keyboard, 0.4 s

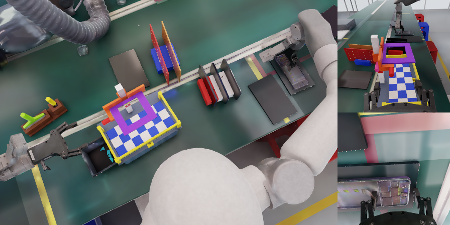R 512 1014 556, 16 98 7, -41 0 91, 67. L -270 752 155, 82 26 50, 52 -1 -85, 67. Camera 1037, 0 96 29, 100 0 0

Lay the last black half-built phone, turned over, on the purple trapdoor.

R> w1 x52
